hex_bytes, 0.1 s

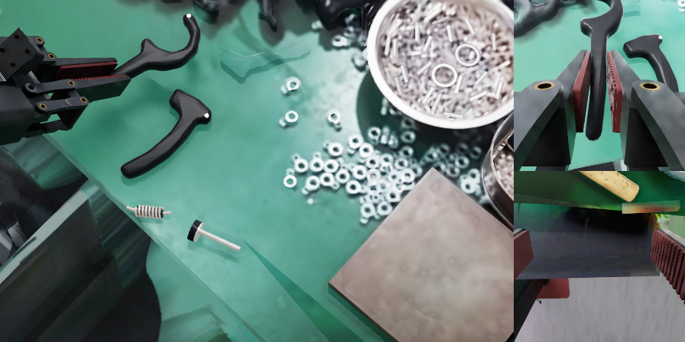R 258 709 -93, 1 100 0, 75 -1 -66, 86. L -144 791 397, 58 70 42, 59 0 -81, 13. Camera 849, -1 93 36, 100 1 0

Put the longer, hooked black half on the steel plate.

80080080080080080000085093A8317F77FB7FEFFF
